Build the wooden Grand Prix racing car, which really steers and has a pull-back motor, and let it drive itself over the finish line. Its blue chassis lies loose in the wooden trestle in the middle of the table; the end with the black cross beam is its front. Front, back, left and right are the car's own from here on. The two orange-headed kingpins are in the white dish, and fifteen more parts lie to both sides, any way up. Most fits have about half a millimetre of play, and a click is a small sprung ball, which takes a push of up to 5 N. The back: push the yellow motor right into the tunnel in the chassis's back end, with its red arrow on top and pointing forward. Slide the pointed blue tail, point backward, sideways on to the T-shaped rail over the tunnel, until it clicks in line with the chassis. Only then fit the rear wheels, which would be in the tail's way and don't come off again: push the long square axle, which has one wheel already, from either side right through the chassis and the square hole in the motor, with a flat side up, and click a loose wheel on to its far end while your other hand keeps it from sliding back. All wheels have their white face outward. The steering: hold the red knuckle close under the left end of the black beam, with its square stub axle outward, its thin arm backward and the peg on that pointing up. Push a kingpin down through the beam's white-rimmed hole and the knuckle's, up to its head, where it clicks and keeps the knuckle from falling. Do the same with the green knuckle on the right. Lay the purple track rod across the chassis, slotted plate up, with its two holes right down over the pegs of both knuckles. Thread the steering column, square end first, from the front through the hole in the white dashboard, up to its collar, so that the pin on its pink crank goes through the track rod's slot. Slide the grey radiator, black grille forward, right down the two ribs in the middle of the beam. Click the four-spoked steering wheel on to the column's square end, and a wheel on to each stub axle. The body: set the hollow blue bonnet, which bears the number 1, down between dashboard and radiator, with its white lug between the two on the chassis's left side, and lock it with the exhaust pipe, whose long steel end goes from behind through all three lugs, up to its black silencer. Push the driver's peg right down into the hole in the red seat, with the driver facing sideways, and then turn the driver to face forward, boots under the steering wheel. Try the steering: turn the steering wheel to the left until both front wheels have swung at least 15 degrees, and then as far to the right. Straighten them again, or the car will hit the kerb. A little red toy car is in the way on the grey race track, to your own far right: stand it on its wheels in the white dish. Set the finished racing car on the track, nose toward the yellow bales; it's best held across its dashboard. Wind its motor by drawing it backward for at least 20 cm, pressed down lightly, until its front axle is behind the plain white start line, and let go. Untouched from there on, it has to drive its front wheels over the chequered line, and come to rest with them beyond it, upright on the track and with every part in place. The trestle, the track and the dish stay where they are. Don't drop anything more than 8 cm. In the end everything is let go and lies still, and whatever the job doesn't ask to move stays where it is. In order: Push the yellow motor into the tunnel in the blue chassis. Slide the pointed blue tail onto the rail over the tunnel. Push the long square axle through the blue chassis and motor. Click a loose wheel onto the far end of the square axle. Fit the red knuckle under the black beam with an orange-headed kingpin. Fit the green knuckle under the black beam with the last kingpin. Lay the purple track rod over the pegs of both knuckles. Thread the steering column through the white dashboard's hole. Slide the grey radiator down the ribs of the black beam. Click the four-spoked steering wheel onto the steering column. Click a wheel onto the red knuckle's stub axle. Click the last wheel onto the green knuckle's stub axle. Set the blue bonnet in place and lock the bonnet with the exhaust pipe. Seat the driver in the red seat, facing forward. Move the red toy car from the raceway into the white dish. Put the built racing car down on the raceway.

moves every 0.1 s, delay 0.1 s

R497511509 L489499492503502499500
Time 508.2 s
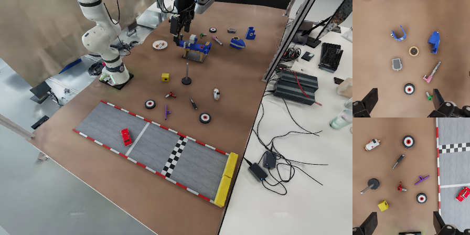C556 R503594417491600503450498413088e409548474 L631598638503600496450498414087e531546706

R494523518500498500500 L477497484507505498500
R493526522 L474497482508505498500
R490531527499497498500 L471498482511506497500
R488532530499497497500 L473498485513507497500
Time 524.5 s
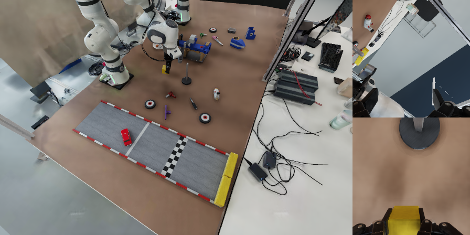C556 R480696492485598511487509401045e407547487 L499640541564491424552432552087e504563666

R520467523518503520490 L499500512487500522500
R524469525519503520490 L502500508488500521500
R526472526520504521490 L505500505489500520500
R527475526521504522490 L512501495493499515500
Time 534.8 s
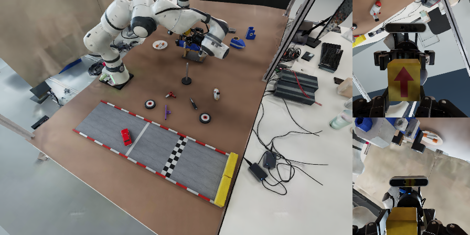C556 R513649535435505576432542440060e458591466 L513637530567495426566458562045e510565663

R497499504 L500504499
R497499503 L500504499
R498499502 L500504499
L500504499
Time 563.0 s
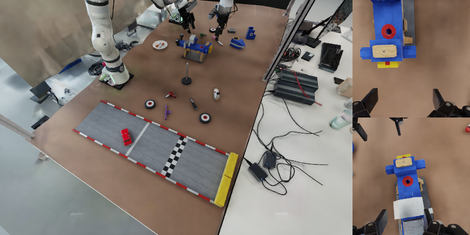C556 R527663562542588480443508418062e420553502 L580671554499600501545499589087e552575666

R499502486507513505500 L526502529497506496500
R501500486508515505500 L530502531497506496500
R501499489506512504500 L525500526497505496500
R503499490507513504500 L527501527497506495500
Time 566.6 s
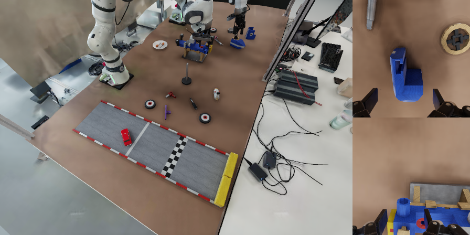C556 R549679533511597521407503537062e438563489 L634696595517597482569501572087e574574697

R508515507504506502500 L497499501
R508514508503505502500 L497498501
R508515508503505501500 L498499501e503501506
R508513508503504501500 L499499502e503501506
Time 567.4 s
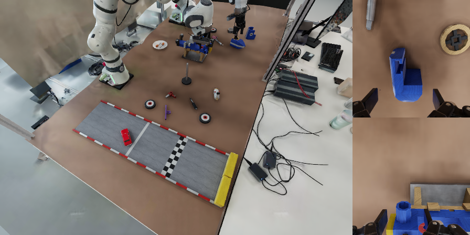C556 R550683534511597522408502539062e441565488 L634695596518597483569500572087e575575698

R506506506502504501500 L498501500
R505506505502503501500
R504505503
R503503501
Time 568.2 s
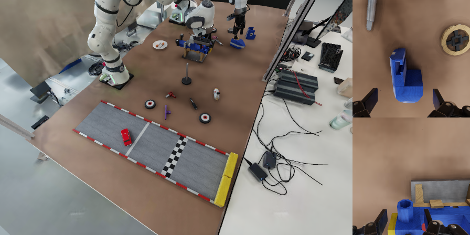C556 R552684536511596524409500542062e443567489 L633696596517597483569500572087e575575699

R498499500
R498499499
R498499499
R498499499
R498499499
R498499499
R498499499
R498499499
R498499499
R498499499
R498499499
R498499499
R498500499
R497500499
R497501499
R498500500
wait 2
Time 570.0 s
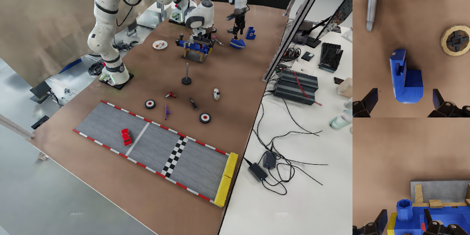C556 R551684535511597524409500542062e442566489 L633696596517597483569500572087e575575699

hold
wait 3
R501505501500500500486 L503508497499500499500
R503510502501500501486 L507516494
R503509502501500501488 L507516494
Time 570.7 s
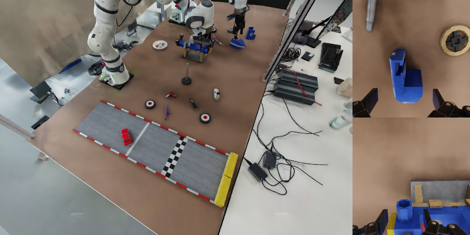C556 R551684535511597524409500542051e442566489 L634696596518597483569499572087e575575699

R504512503 L507522491
R505513504 L507524489498500499500
R506514504 L508524487
R507513505 L508521486
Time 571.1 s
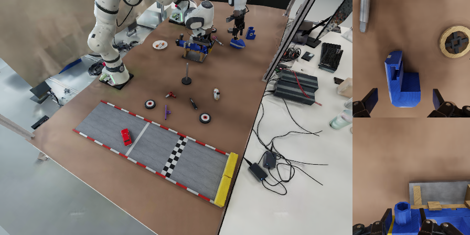C556 R550686535510597524409498542048e443567489 L634700597519597483569499572087e576576698

R508513505 L508519486
R510513505 L509517486
R511514505 L510517486
R511514506 L509516487
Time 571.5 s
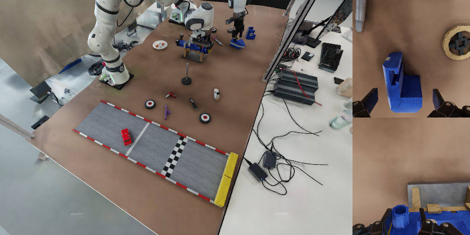C556 R550689536509597524409498542048e444568489 L634703596520597483569499572087e577578696

R511512505 L509517487
R510509505 L509517487e512520493
R510507505 L509515488
R510506505 L508512488
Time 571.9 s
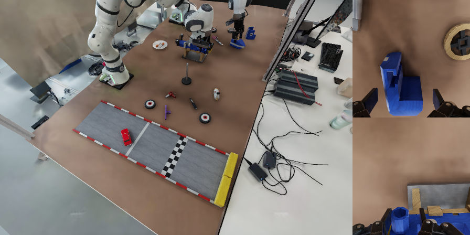C556 R550690536509597524410498543048e445569489 L635706596520596483569498572087e578580696

R510506505500500498460 L507510489499500501488
R510505504500500498460 L506508489499500501488
R508504502500500499460 L505508489499500501491
R503504503500500500464 L505508490
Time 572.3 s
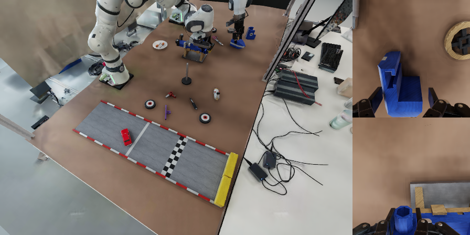C556 R553691536511596524410500543029e445569490 L636706595520596482569499572075e579582696

R499503504500499501471 L504508491
R499503504500499501471 L503506493
R499503504500499501471 L502504496
R499503504
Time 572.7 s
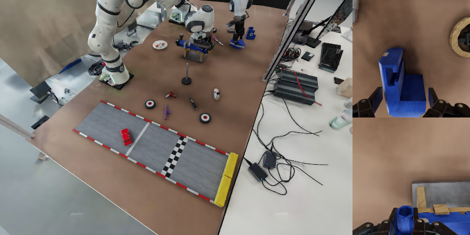C556 R553691536511596524410500543029e446570490 L637708592519596481569501573075e581584695

R499503504 L501499502
R499503504 L500498503
R499503504 L500498504
R499503504 L499498503
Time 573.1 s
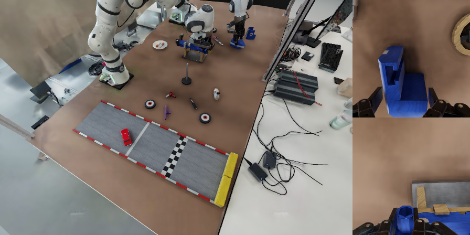C556 R553691536511596524410500543029e446570490 L637709592519596481569501572075e581585694

R499503504 L499498503
R499503504 L499497502501500499460
R499503504 L499497502501500499460
R499503504 L499497502501500499460
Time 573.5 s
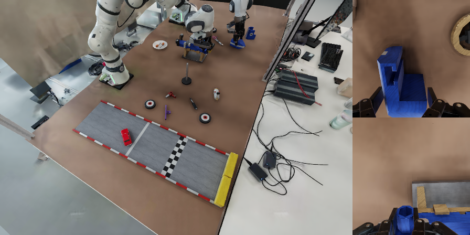C556 R553691536511596524410500543029e446570490 L637709592519596481569500572062e581585694

R499503504 L499497502500500500460
R499503504 L500498502500500500460
R499503504 L500498502500500500460
R499503504 L500498502500500500460
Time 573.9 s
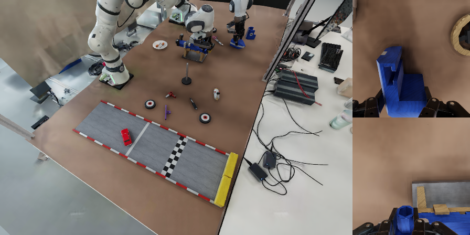C556 R553691536511596524410500543029e446570490 L637709592519596482569500572061e581585694

R499503504 L500498502
R499503504 L499499502
R499503504 L499500502
R499503504 L498500502
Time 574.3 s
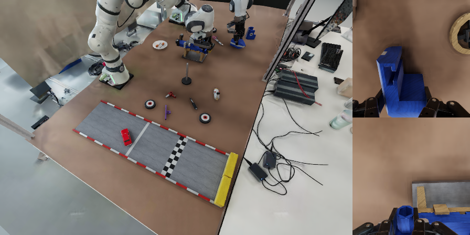C556 R553691536511596524410500543029e446570490 L637708592520596482569499572061e581584694

R499503504 L498501502
R499503504 L499500502
R499503504
R499503504
R498503504
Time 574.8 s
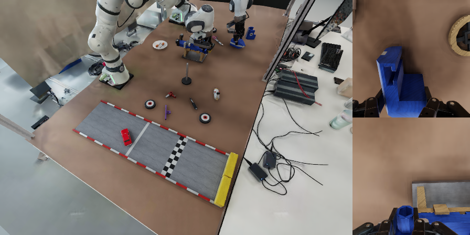C556 R553691536511596524410500543029e446570490 L637708593519596482569499572061e581584695

R498503504
R498503504 L499500498
R498503504 L499500498
R498503504 L499500498
R498503504 L499500498
R498503504 L499500498
R498503504 L499500498
R498503504
R498503504
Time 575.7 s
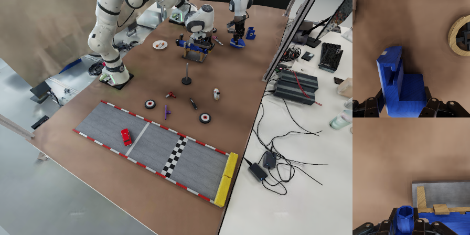C556 R553691536511596524410500543029e446570490 L637708593519597482569499572061e580584695

R498503504
R498503504
R498503504
R498503504
R498503504 L500486499500498501490
R498503504 L499472499499495502490
R498503504 L498468500500489505490
R498503504 L498469504501483507490
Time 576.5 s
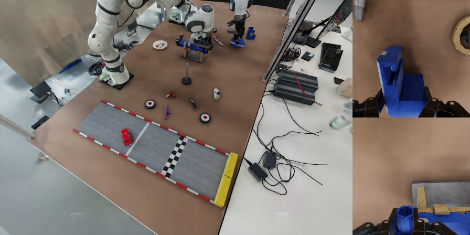C556 R553691536511596524410500543029e446570490 L636703591517597480567503575061e580582695

R498503504 L496477506502478509490
R498503504 L495483505502475511490
R498503504 L495488503503474511490
R498503504 L497490501503473512490
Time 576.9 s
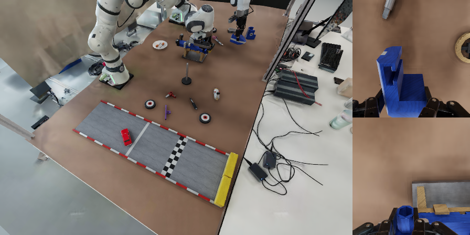C556 R553691536511596524410500543029e446570490 L634697592511598484549509587061e578579696

R498503504 L499491500503472511490
R498503504 L499491499503472511490
R498503504 L499492498503472511490
R498503504 L498492497504472511490
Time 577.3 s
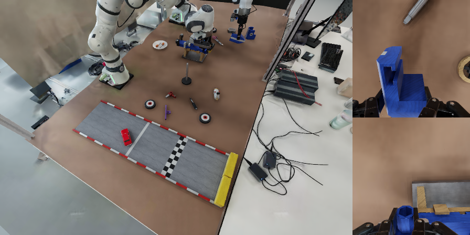C556 R553691536511596524410500543029e446570490 L632695592503599486524513596061e577579695

R498503504 L498493497505473511490
R498503504 L498493496505473511490
R498503504 L498494496505472511490
R498503504 L499496496505472511490
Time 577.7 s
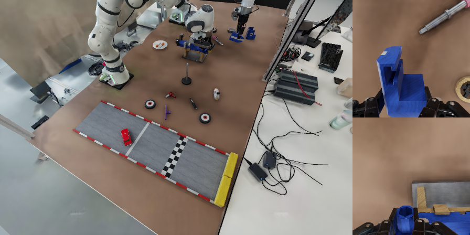C556 R553691536511596524410500543029e446570490 L629692591495599489498511599061e577579694

R498503504 L499497497506472511490
R498503504 L499499497507472511490
R498503504 L499499496507472512490
R498503504 L499500495507472512490
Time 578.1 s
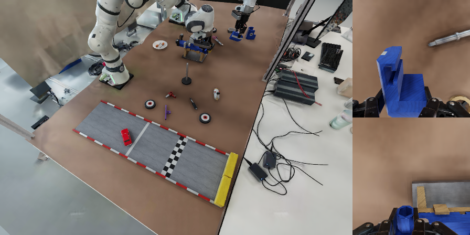C556 R553691536511596524410500543029e446570490 L627689591487599490472506596061e576579692

R498503504 L500501495507472512490
R498503504 L500501495508472512490
R498503504 L499501495508473512490
R498503504 L499501495509473512490
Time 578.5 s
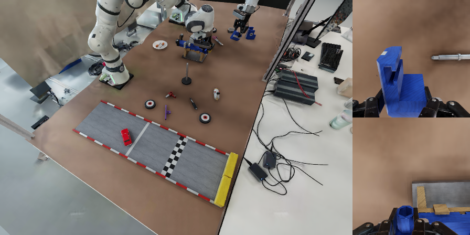C556 R553691536511596524410500543029e446570490 L624688590478597491449497586061e576580690

R498503504 L498502495509473512490
R498503504 L499502495510473512490
R498503504 L498502495510473512490
R498503504 L499502495510473512490
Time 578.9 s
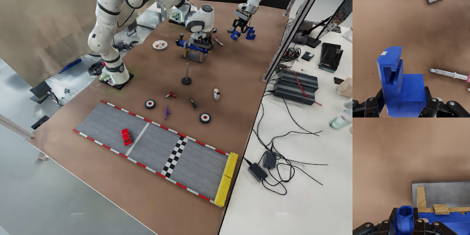C556 R553691536511596524410500543029e446570490 L622686589470595491431485570061e577582688

R498503504 L498502495510473512490
R498503504 L498502496511473512490
R498503504 L498502497511473513490
R498503504 L498502496512473513490
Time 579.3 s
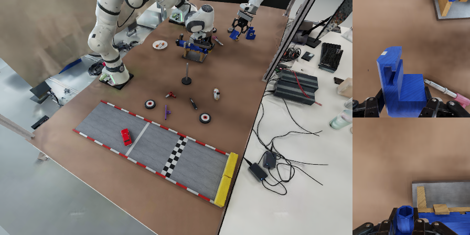C556 R553691536511596524410500543029e446570490 L620685588462592489418472550061e577584687

R498503504 L498502496512473513490
R498503504 L498502496513474513490
R498503504 L497503496513474513490
R498503504 L497503496513474513490
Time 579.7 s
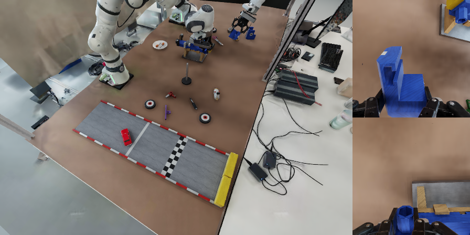C556 R553691536511596524410500543029e446570490 L617683587454588487413458526061e578586685

R498503504 L497503496513474513490
R498503504 L497503497513475514490
R498503504 L497503498514475514490
R498503504 L497503497514475514490
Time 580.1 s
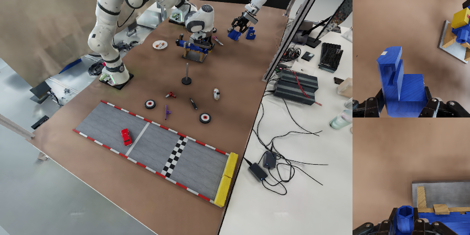C556 R553691536511596524410500543029e446570490 L615682585447583484416446501061e579588685

R498503504 L497503497515476514490
R498503504 L496503497515476514490
R498503504 L496503497515476514490
R498503504 L496503497515476515490
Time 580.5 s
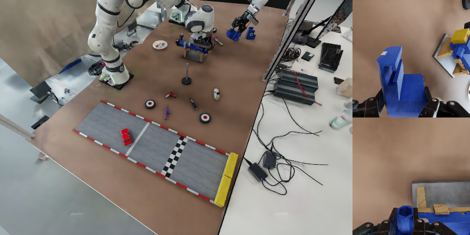C556 R553691536511596524410500543029e446570490 L612681584441578480425438476061e579589685

R498503504 L496503497515477515490
R498503504 L496503498516477515490
R498503504 L495503498516477515490
R498503504 L495503498516477516490
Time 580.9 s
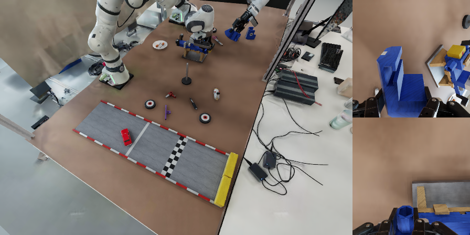C556 R553691536511596524410500543029e446570490 L610680583436573475442433453061e580590685

R498503504 L494503499516478516490
R498503504 L493504500516478517490
R498503504 L492504501516479517490
R498503504 L492504501516479517490
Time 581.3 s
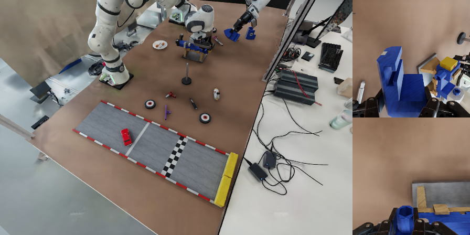C556 R553691536511596524410500543029e446570490 L608679581432567470464433435061e580590685

R498503504 L491504502517479517490
R498503504 L492503502517479517490
R498503504 L492503503517479518490
R498503504 L492503503516479517490
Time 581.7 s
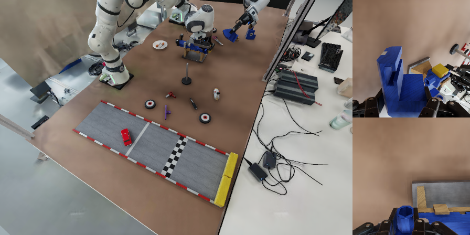C556 R553691536511596524410500543029e446570490 L605679579428560464488439422061e581590686

R498503504 L492503503516480517490e499495503
R498503504 L492503503516480517490e498493503
R498503504 L493503502517480517490
R498503504 L492503502518480516490
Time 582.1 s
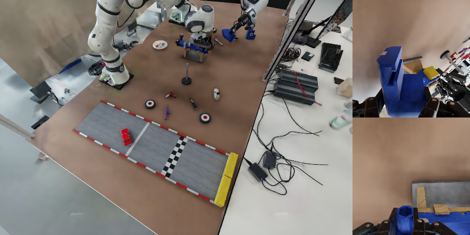C556 R553691536511596524410500543029e446570490 L603678579425551457514449415061e581590687

R498503504 L492503501518480516490
R498503504 L491503501518481516490
R498503503 L491503502517481517490
R498503503 L492503502517481517490
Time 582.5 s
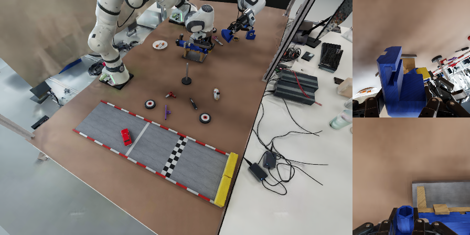C556 R553691536511596524410500543029e446570490 L600678577425545451536465413061e580588688

R498503504 L492503503517481518490
R498503504 L492503503517481518490
R498503504 L491503503517482518490
R498503503 L491503503517482519490
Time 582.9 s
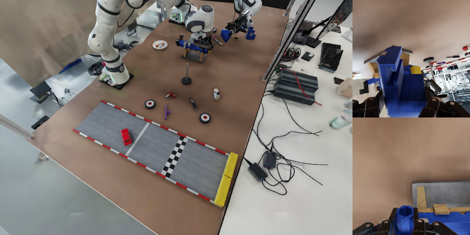C556 R553691536511596524410500543029e446570490 L598677575427538443556484418061e580586689

R498503504 L491502502516483519490
R498503504 L491502502516483519490
R498503503 L493503503512487514490
R498503503 L493502503512488514490
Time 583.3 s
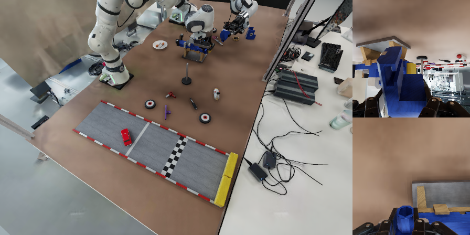C556 R553691536511596524410500543029e446570490 L595677574430532436568505427061e579584690

R498503503 L492502502513487516490
R498503503 L494501502511489513490
R498503503 L495502503508493508490
R498503503 L497502504506496504490
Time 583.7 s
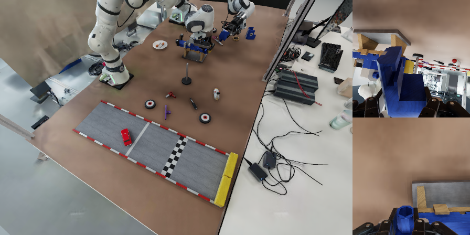C556 R553691536511596524410500543029e446570490 L594677574433528432574518435061e578583691

R498503504 L499501504504498503490
R498503503 L500501503504498502490
R498503503 L500501503503498502490
R498503503 L500501502502499501490
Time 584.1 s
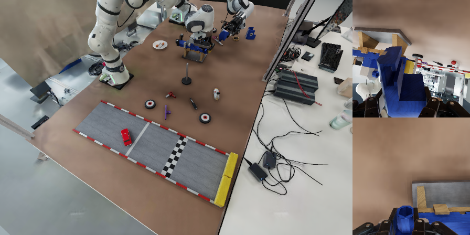C556 R553691536511596524410500543029e446570490 L594677574433529432574521436061e578582691

R498503503
R498503503
R498503503
R498503503
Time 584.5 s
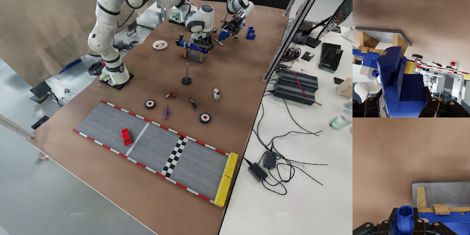C556 R553691536511596524410500543029e446570490 L593677575433529431575522437061e578581692

R498503503 L497500499503496506490
R498503503 L494500497507491512490
R498503503 L492499496509488517490
R498503503 L490499496509486519490
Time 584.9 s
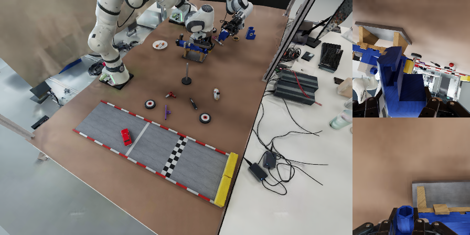C556 R553691536511596524410500543029e446570490 L592677574435527428576532444061e578581692

R498503503 L490498496509486520490
R498503503 L491498496509486521490
R498503503 L491498496509486521490
R498503503 L491498496509486521490
